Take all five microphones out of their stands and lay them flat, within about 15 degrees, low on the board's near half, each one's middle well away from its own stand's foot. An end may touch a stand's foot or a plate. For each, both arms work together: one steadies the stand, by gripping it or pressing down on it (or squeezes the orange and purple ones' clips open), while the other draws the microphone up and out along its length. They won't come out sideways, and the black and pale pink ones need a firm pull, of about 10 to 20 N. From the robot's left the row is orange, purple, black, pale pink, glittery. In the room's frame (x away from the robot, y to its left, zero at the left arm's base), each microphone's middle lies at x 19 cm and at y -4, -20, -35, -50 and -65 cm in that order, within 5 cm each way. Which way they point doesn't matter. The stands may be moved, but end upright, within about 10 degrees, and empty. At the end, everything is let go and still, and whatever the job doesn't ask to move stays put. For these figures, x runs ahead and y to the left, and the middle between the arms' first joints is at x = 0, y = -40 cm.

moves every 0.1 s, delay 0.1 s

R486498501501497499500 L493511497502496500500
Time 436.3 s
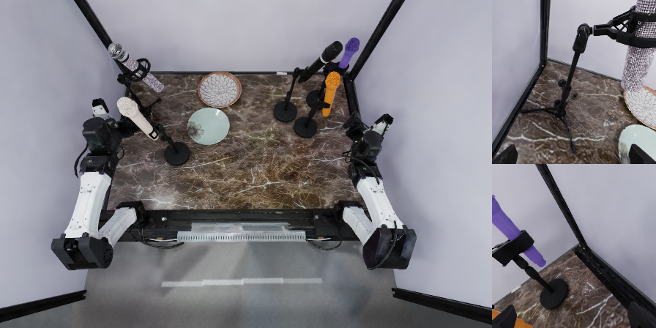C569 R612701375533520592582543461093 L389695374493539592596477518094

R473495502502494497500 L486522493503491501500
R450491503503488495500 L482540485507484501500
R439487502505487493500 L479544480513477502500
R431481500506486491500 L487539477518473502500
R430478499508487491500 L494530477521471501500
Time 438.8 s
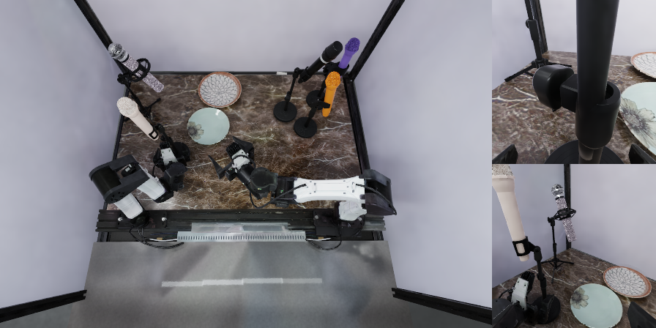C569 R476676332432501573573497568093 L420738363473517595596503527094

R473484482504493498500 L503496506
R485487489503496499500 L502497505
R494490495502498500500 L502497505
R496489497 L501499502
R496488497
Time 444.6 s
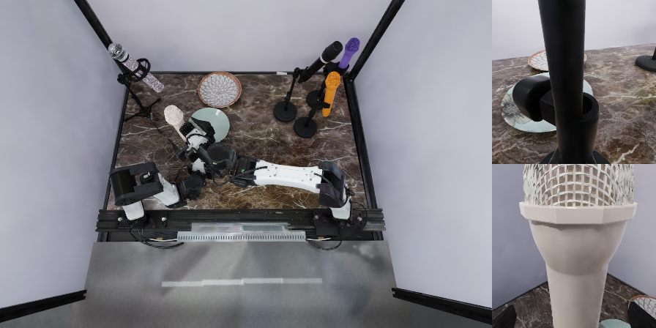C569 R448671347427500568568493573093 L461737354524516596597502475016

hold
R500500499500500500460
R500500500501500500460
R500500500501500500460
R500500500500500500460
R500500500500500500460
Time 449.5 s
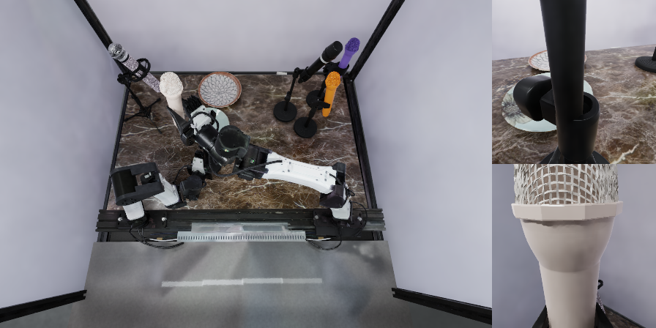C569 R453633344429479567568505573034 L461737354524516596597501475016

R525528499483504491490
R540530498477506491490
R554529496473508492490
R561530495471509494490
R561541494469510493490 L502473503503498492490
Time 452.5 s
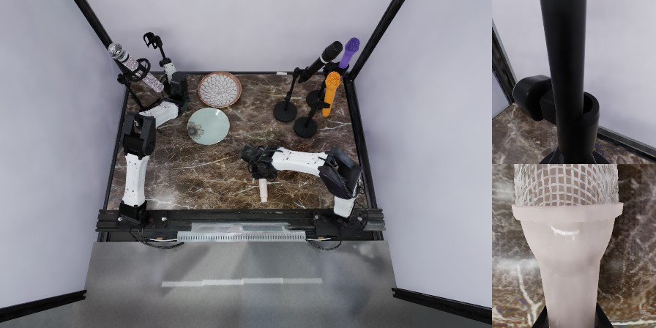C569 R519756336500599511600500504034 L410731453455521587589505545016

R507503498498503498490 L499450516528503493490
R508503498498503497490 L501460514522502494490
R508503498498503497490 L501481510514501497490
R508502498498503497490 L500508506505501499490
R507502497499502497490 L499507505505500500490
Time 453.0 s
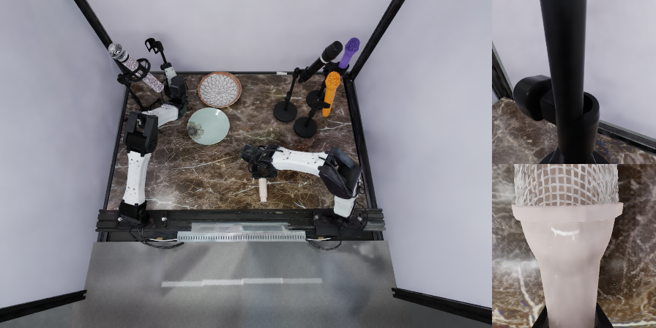C569 R519756336500599511600500501034 L410737455458519589590503543016

R506502498 L499505505504500500490
R504501498 L499504504
R503501499 L498504504
R503501499 L499504503
R503501499 L499504503
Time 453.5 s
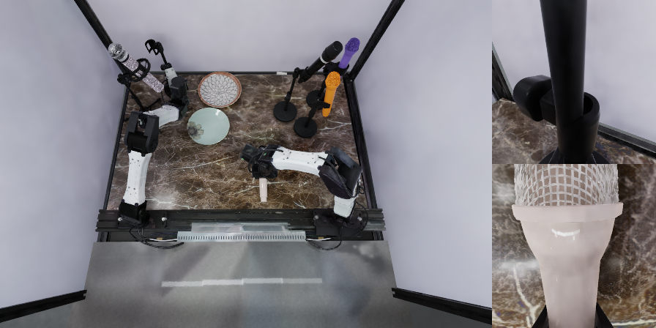C569 R519756336500599510600500500034 L411737456458517589590502543016

R502501499 L499504503
R502501499 L498503502
R502501499 L499503501
R502501499 L498503501
R502501499 L498503501
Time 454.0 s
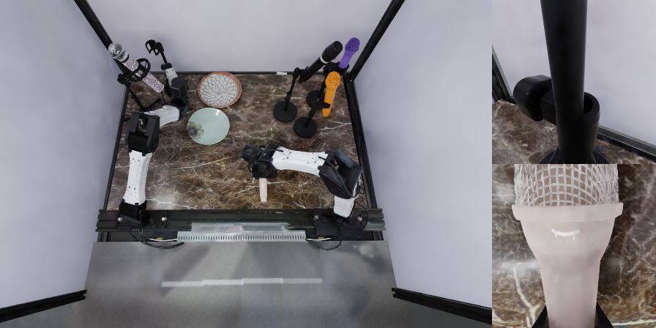C569 R520756336500599510600500500034 L411737456458516589590501543016

R503501499 L498503500
R503501500 L498503500
R503501500 L498503500
R502501500 L498503500
R502501500 L499503500
R502501500 L499503500
R500496501501499500540 L499477501507500497540
R498491503502499501540 L500451502516499495540
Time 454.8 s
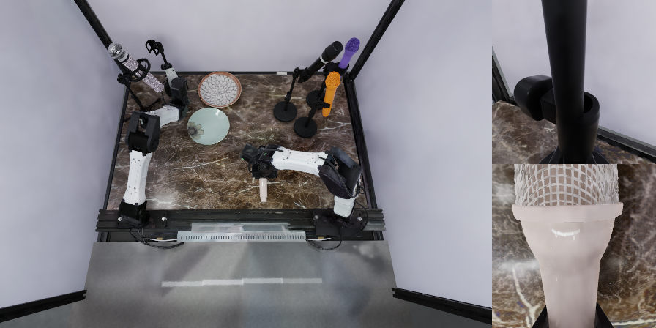C569 R520756336501599510600499500035 L411737457458515589591501542019

R498492503502499502540 L504450493515499495540
R492491505502499505525 L508448484515498495540
R488491506502499506521 L520444469513501495536
R486490506503499507513 L531431459513503494522
R485490506503499507500 L549407453517509492500
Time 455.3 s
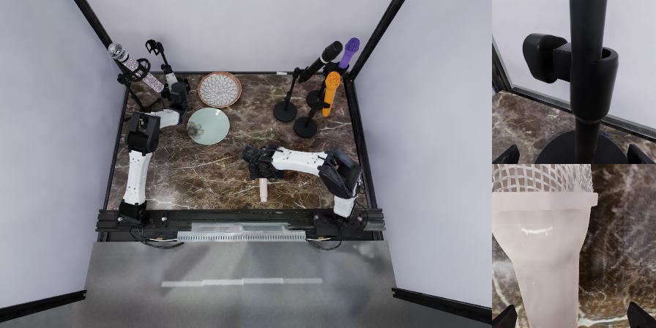C569 R523756335506599509600494500093 L412744450460520589591505540092

R484490506503499508500 L560390452520513489500
R487483504502499507500 L564390450521518487500
R489476501501499505500 L563401448520521487500
R490458500502499505500 L562413446518524487500
R490440501503500505500 L562420445517526487500
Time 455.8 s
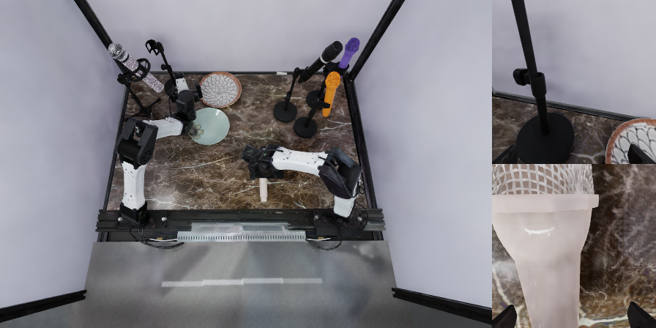C569 R523755335506599509600494500093 L436724431483515597598498518092

R494435512509500506500 L562419443517529487500
R499440521515501505500 L562414441518530487500
R508459535522502503500 L561411439519531486500
R513473547528503501500 L561411437519532486500
R515481558533503501500 L559414434518533486500
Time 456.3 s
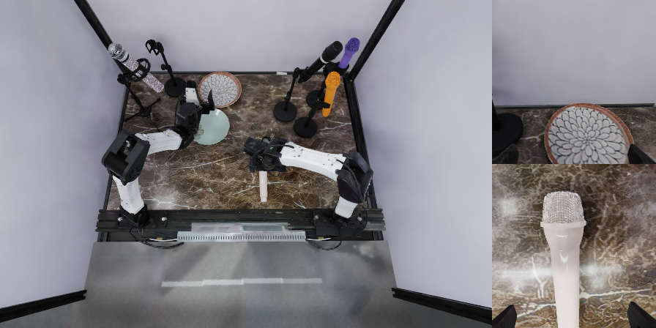C569 R522738342501597525600499498093 L458710412519509598598491481092

R518485564537504501500 L557418432518533487500
R520485567540504501500 L556429431515533489500
R519482568542504501500 L556439429512533491500
R522482566543504501500 L551450432509531494500
R525481565543505501500 L546458435507530496500
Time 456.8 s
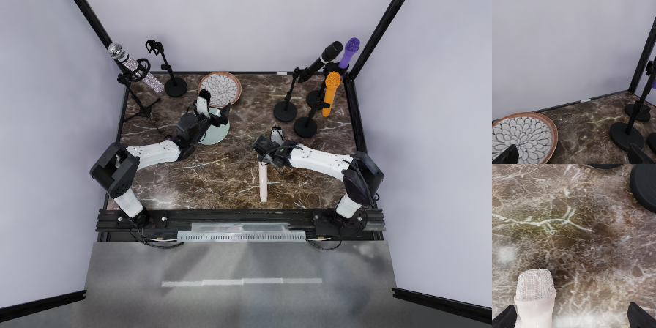C569 R533740361507581558600496493093 L481699391556502583582488444092

R529481560542506500500 L536468445505525497500
R530478556541506500500 L530475452504521498500
R529474549539506501500 L517476466504514497500
R529472545538506501500 L507472476505508496500
R529470541535506501500 L500468484506504495500
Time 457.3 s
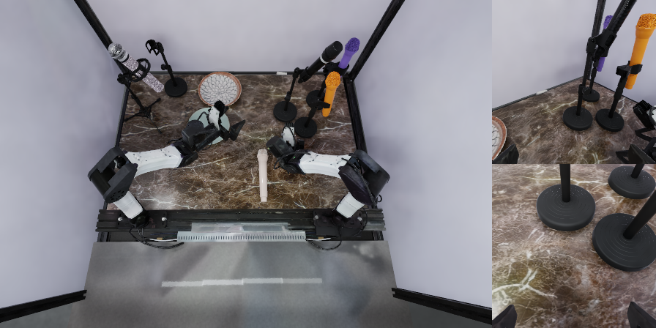C569 R548743376515554583599494486093 L493701378575506566566488426092

R530472538533506500500 L498465487506502494500
R531474535531506500500 L497464488507501493500
R532474532530505499500 L496462489507500493500
R530473532528504500500 L496463491507500493500
R529472531527503500500 L497468493506500493500
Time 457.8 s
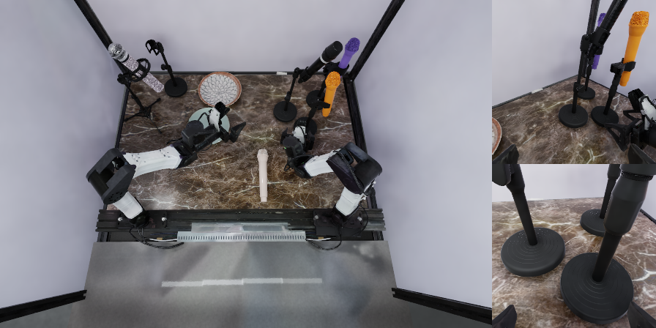C569 R562743386524530592597493477093 L493697376576504565565488425092

R525473532524502500500 L498480497504499495500
R520477532521499500500 L499493501502499498500
R512481530517497501500 L499501502
R504482530514495502500 L500503502
R495478524512495503500 L500504502
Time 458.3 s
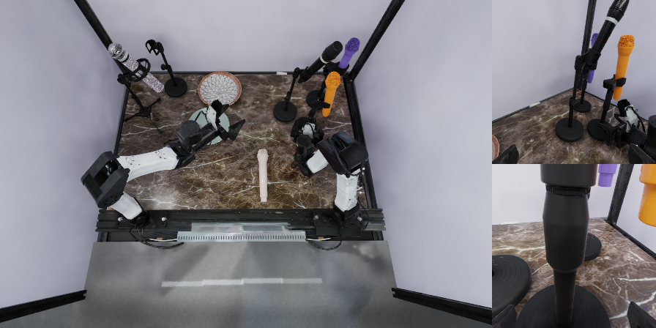C569 R574744395530516594595493470093 L492691374576498564564488424092

R490477518511494503500 L500504501
R490480512509495503500 L500504502
R491482510508495502500 L500504501
R492484509507496502500 L500504501
R492484509507496502500 L501504501
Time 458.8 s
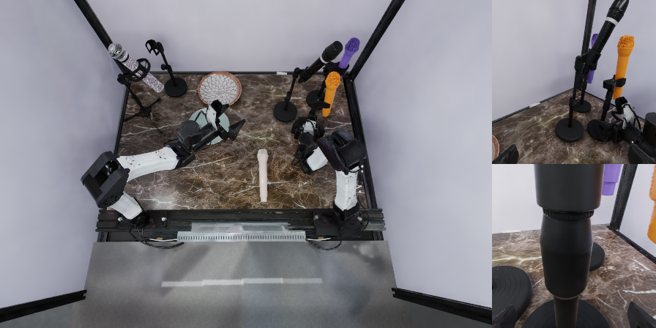C569 R573741398528513595596495472093 L492691374576498564564489424092

R494486508507497503500 L501504501
R496490505505498502500 L500504501
R498495502503499501500 L500504501
L501504501
L501503500
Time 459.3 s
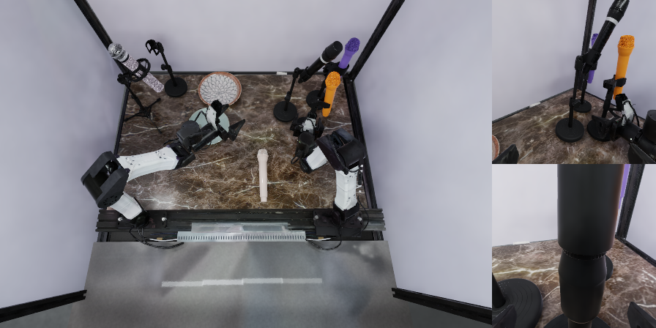C569 R571738400525508597597499475093 L492691374576498565564489424092

L501502500
hold
hold
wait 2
R501501500499500500460
R501501500499500500460
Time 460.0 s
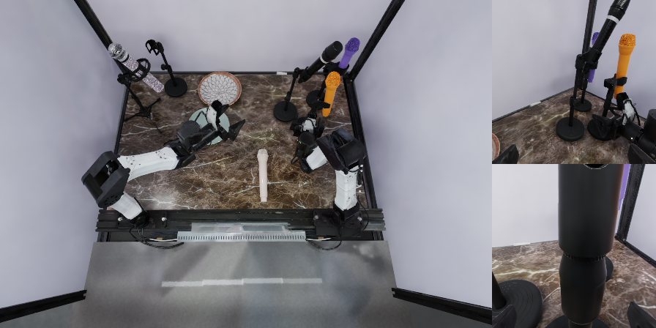C569 R571738400525507597597499475081 L492692375576499565564489424092

R501501500499500500460
R501501500499500500460
R501501500499500500460
R501501500499500500468
R498501500500499500484
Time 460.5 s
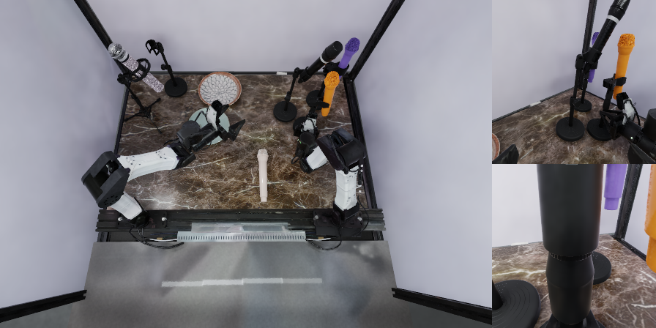C569 R572738400526508596597499474017 L492692375576499565564489424092

R498501500500499500484
R498500500499500500484
R498470501507500504490
R497440503514500507490
R498427495516500508490
R499416486519501510490
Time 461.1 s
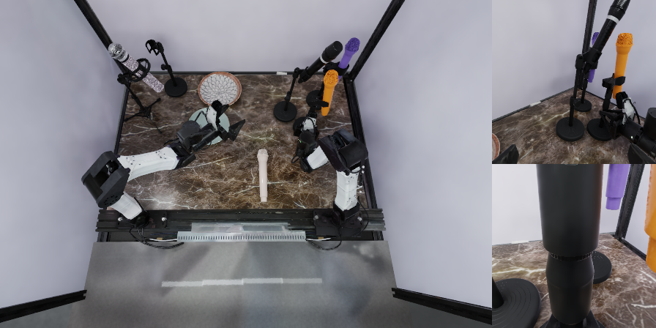C569 R572737400525511596597496475017 L492692375576499565564489424092

R496424470520502511490
R492441457518502511490
R477456459514501510490
R467463469512501510490
R454454487513501512490
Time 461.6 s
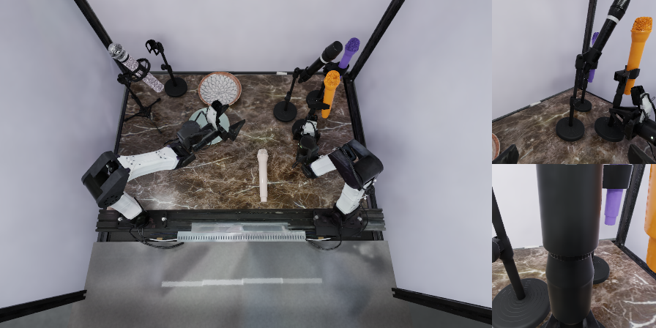C569 R564728389520510597598496480017 L492692375576499565564489424092

R445444498515502514490
R435438507516502516490
R428440510515502517490
R427454509512501516490
R428469508508501513490
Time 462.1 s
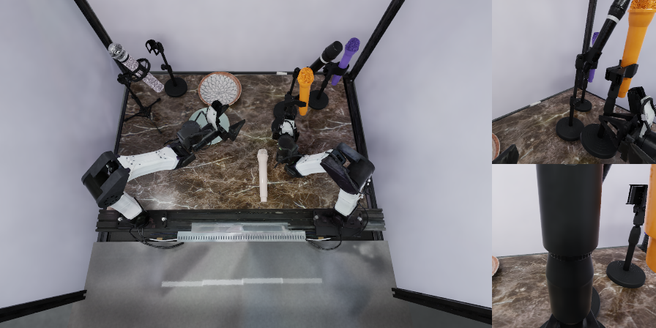C569 R537719389513505599599501487017 L492692375576499565564489424092

R431480510507501511490
R432482513507501512490
R442486512508501513490
R451490511509501514490
R470493506509503514490 L508498509
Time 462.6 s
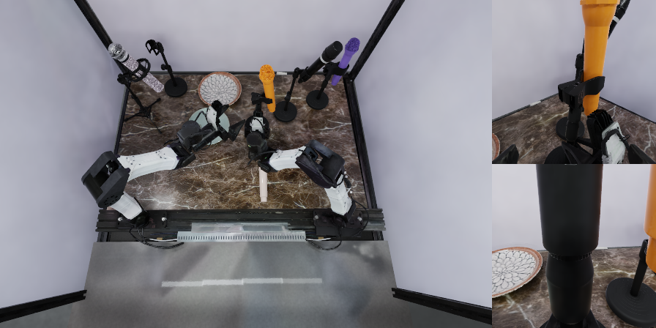C569 R510726394506508600600498494017 L492692375576499565564489424092

R483494505509504515490 L517496517
R494496501508504512490 L530492528
R499494501507505510490 L538488534
R499495500506504509490 L538487532
R500505499503503504490 L536490528
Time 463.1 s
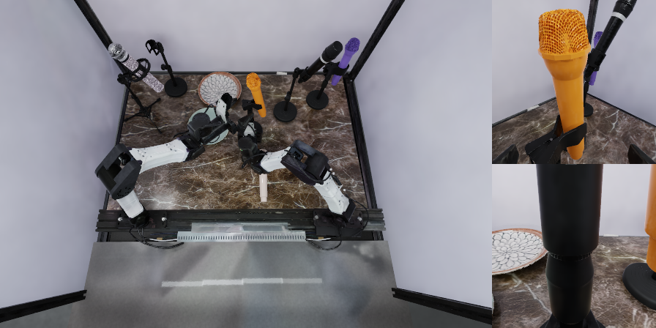C569 R506737395506510599600494495017 L503691385576499565564488424092

R500504498503503503490 L529494521
R500503498502503502490 L524496518
R500502498502502501490 L518497514
R500502498 L514496511
R500502498 L509495507
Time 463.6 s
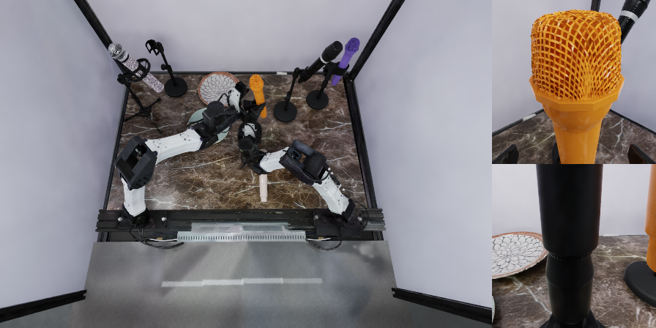C569 R506738395507508599600498493017 L512691392576500565564488424092

R500502498 L505494503
R500501498 L502493501
R500501498 L501493500
R500501498 L501492500
R500501498 L501492500
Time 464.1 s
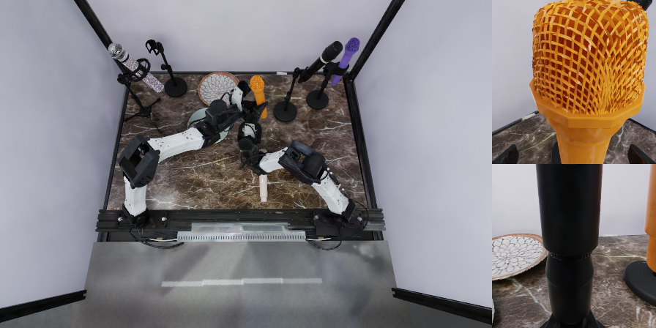C569 R506738395508507599600499492017 L513691393576501565564488424092

L501492500
L501494500
L501497500
hold
hold
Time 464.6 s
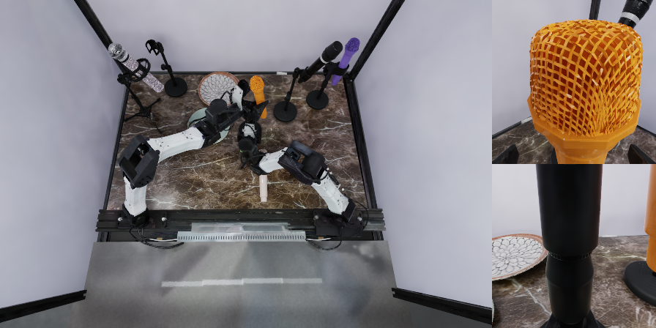C569 R506738394508507599600498492017 L513689393576499565564489424092

hold
L500500500501500500460
L500500500501500500460
L500500500501500500460
L500500500501500499460
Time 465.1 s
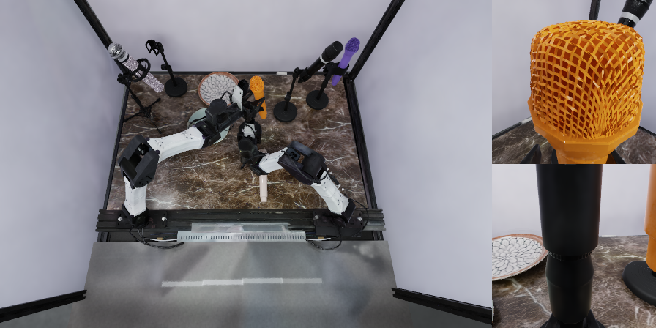C569 R506738394508507599600498492017 L513689393576499565564489424048

L500500500500500499460
L498501503500499500466
L497501503500499499466
L498501503500500499466
R500502500 L495487501501500498490
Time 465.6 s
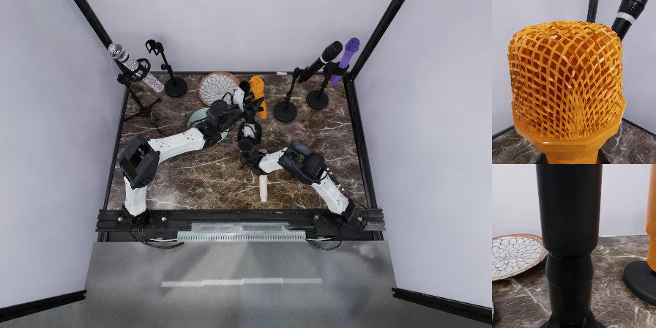C569 R506738394509507599600498491017 L514689392576499564564489424034

R501503500499500500490 L492473501502500497490
R501503500 L488454500503499496490
R502504501499501501490 L485436499505499494490
R503505501 L481418497506498492490
R503505501 L476399495509498489490
R504506501 L472384493511498487490
R505507501499502501490 L469368491514498483490
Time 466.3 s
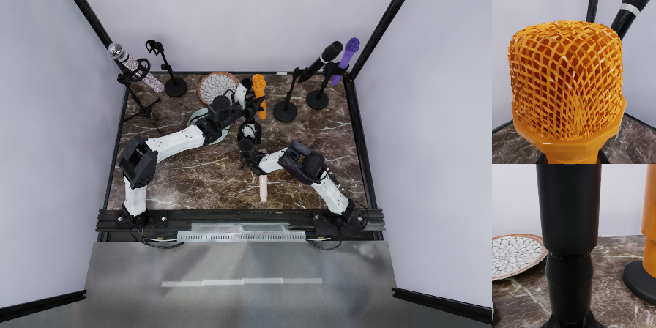C569 R506738394509507599600498492017 L515689393577508564564489424034

R506508502499502502490 L467360490517498480490
R507508502499503503490 L465353488520498477490
R506508502499502502490 L467382488516497481490
R506508502499502502490 L473420490511497488490
R506508503 L480451493507497493490
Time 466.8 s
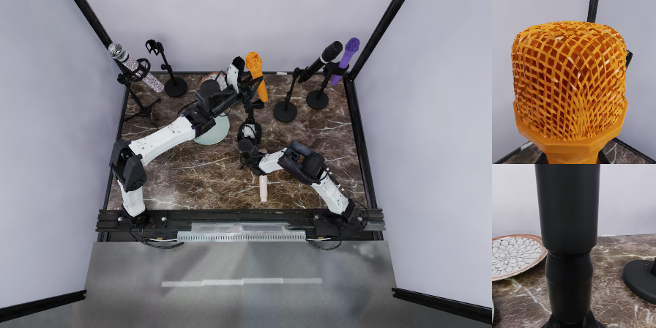C569 R506738394509507599600500491017 L510657392576488564563489423034

R505508503 L487471494504498496490
R505507503 L489476493503499497490
R505507502 L490476492503499497490
R504507501 L490477492503499497490
R502507500 L491479493503499497490
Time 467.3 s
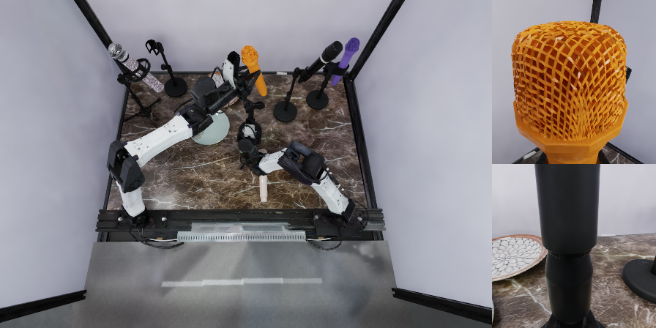C569 R506738394509507599600500491017 L508654392575486565564489424034

R502507500 L494485495
R502507500 L498495498
R502507500 L502504501
R502507500 L504508502
R502507500 L504507502
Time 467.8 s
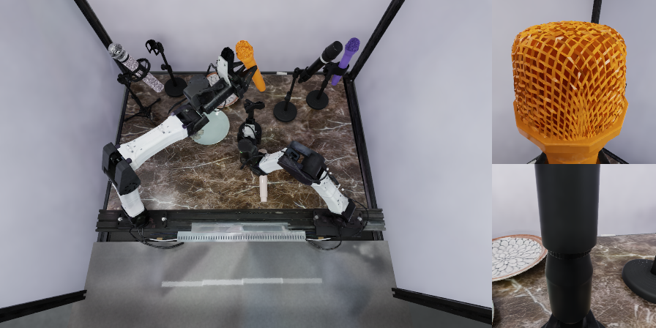C569 R506738394509507599600500491017 L506648390574482565564490424034

R502507500 L504507502
R502507500 L503507502
R502507500 L504507502
R502507500 L503507502
R502507500 L503507502
R502507500 L503506502
R502507500 L503506502
R502507500 L503506502
R502507500 L502504501
R502507500 L501502500
R502507500
R502507500
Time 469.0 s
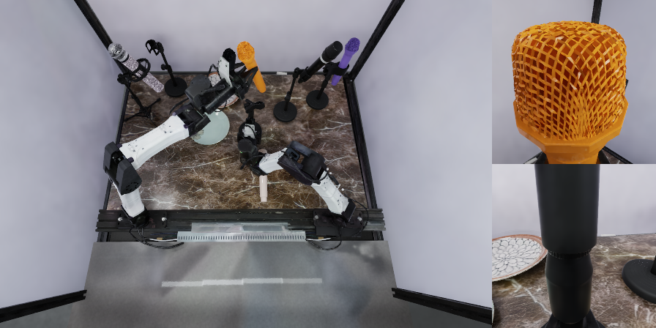C569 R506738394509507599600500491017 L506650391574483565564489424034

R502507500
R499504500499499499490 L491507496496500503490
R496501499499498498490 L482515493491498506490
R496501499499498498490 L466531488483496510490
R496501499499498498490 L450540483476494513490
R497501500 L435541478472492514490
R497501500 L428543476470491514490
R496461502505499507490 L427553474468490515490
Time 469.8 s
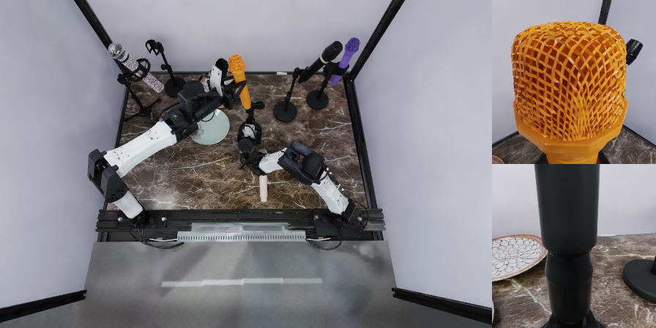C569 R506738394509507599600500491017 L492663386571510569570484430034

R496421503511500517490 L429566473465490517490
R500400511513501519490 L431575472464489519490
R503381520516502521490 L430579470463489519490
R508375541518504522490 L428579466463489519490
R514370562521506524490 L427576463463489518490
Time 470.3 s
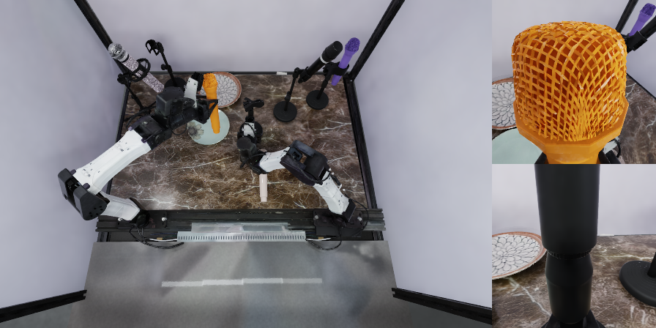C569 R507734396511509599599497489017 L468683377557547567582477447034

R521374578522507523490 L428573460463489518490
R527385583522507520490 L429572457463489517490
R528403582520505515490 L431573453463489517490
R525422579518503511490 L431572450463489517490
R525436574516501507490 L432570449463490516490
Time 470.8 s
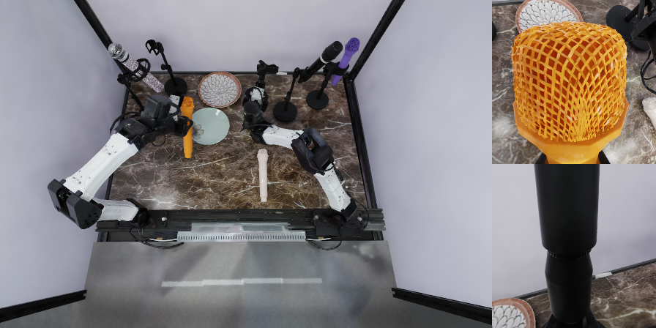C569 R517715429524501597596512476017 L442706368534580550593480470034

R526435571517500506490 L433568448463490515490
R525433561519499507490 L434567447463490515490
R524429553521499508490 L437567446463491515490
R515430534522498509490 L441568446464492515490
R505434519522497509490 L443570447463492515490
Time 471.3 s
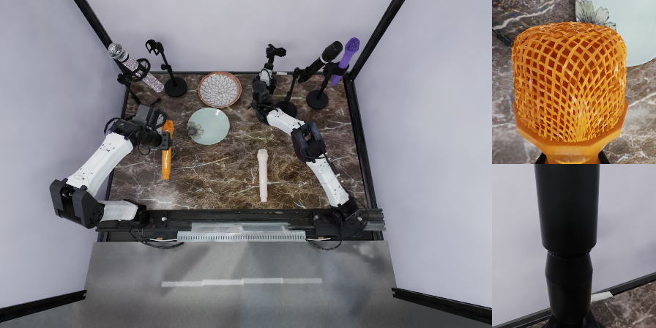C569 R529726455529503596595508471017 L418728356513597521599489492034

R497454508515496505490 L453567451468495513490
R491469504510495502490 L463560457474496511490
R488490502504495498490 L476550466482499507490
R489508502499495495490 L484541475489500505490
R491501502500496497490 L490532483493500503490
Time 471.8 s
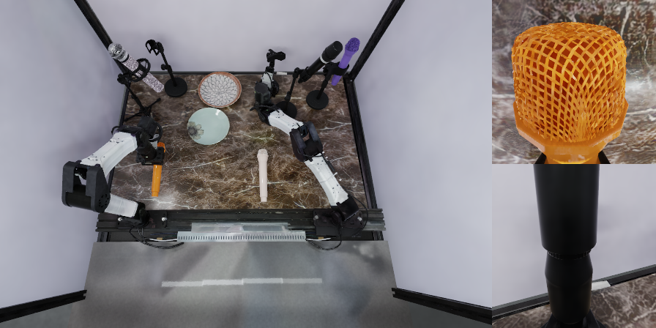C569 R530738457528508596596500472017 L407750345502600495600498499034

R491499502500496498490 L493526486494500502490
R492499502500496499490 L494517487494500502490
R492499502500496499490 L494511485494500502490
R492499502500496499490 L494509484494499502490
R492498502500496499490 L494508484494500502490
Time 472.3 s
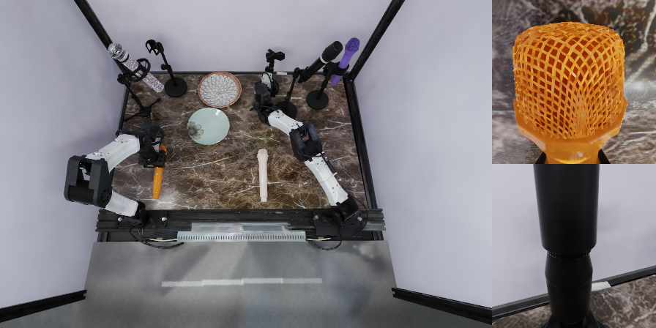C569 R530738457528507596596500472017 L406754345502600495600498499034

R493498501500497499490 L494508484494500502490
R493499501500497499490 L494508484494500502490
R493499501500497499490 L494507485494499502490
R494499500500497499490 L495505488495500502490
R495499500 L495505488495500502490
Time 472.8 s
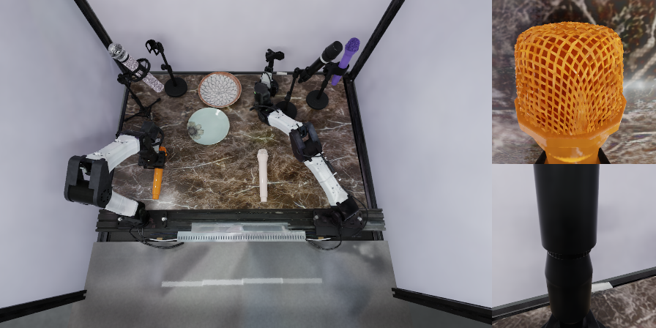C569 R529738458527507596596500473017 L406755344502600494600498499034

R496499499 L495505488495499502490
R497499499 L495505488495500502490
R498499499 L495505488495500502490
R498499499 L495505488495500502490
L495505488495500502490
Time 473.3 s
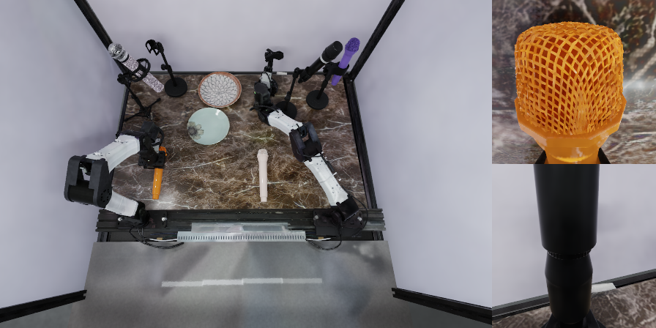C569 R529738458526507596597500474017 L406755344502600494600498499034

L495505488495499502490
L495505488495500502490
L495505488495500502490
R499484498504500502540 L496500490496500501540
R498469497508500505540 L496494493498500501540
R497469491508501505540 L496495493497500501540
R500461487510503506540 L498493495498500501524
R498448475510502508536 L499493495498500500519
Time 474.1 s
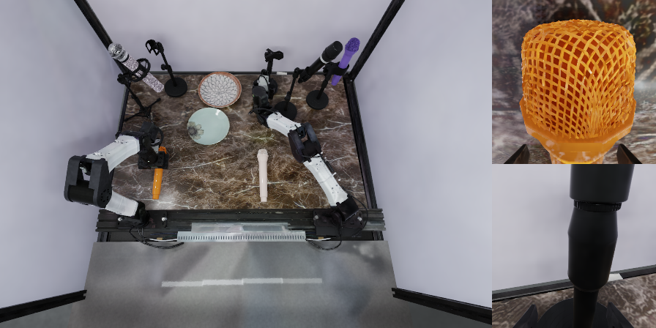C569 R525745455521511597598495479071 L405756344501600494600499499081

R495429465511501510523 L499493495498499500512
R487404454513494514500 L499493495
R478384448515488519500 L500493495
R477381445515481522500 L499486495497500501500
R479387446513477524500 L500479496
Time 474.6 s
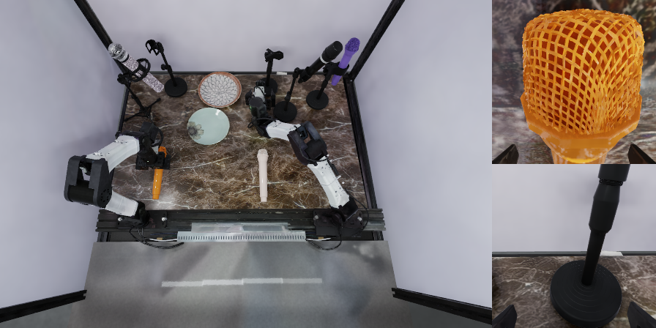C569 R517737434506517598600493495093 L405755342501600492600499499092

R485399447510475523500 L500459503
R488409447507473522500 L500444508503499500500
R489414445506472521500 L499443520510500499500
R489416443506471521500 L497452526516500499500
R490418440505470520500 L493471535523500499500
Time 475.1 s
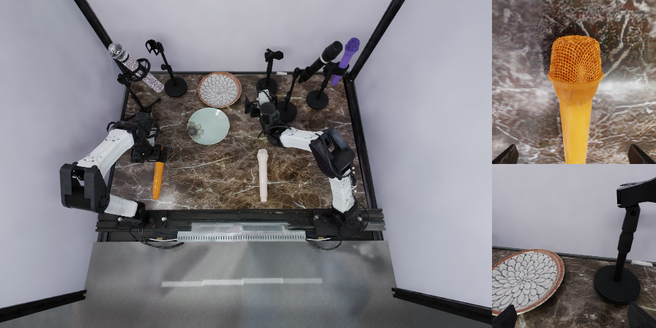C569 R511716411468518593595508531093 L405739348502600501600498500092

R491421439504469519500 L492484545529500499500
R492425437503469518500 L490491556535500499500
R493429436503469517500 L490496563539501499500
R494434434502469516500 L488498566541501499500
R495438433501468514500 L487496570544502499500
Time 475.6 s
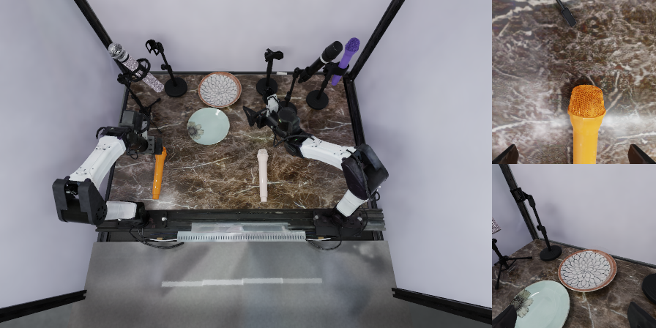C569 R506698387432512572573520565093 L400738361502595531600497500092

R497440431501468514500 L486492571546502499500
R499442430500468513500 L486486571548503499500
R501445428500468513500 L486479569549503499500
R501447427499468512500 L487475566548504499500
R502452427498468511500 L488472563547504500500
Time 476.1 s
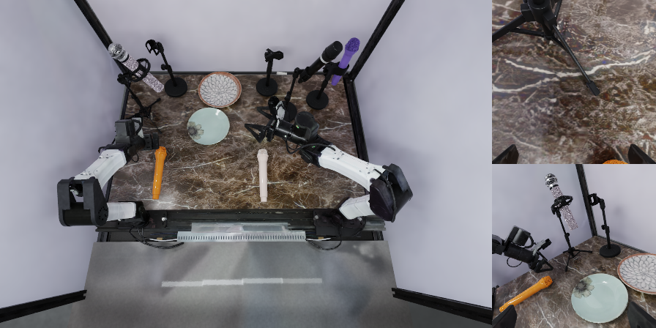C569 R504683361408505538538528588093 L392743377500574567600498502092

R503457428496468509500 L488470559545505500500
R504463433495471507500 L488463556546505501500
R505467438494473506500 L488456554547505501500
R505472449494478505500 L491453550546505501500
R506474458494482505500 L493451546544505501500
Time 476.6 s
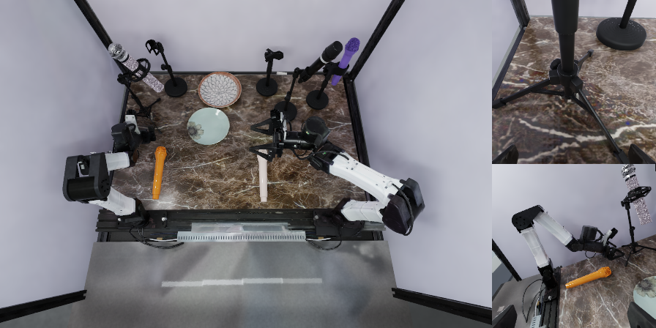C569 R503674335400501497497536593093 L384743395499542591600498501092

R507477475496490504500 L497455543539505502500
R507479488498496504500 L500456543535505501500
R507479498500501505500 L502460542528504501500
R506479502501503505500 L504467537522504500500
R506478503501504505500 L505473524516504499500
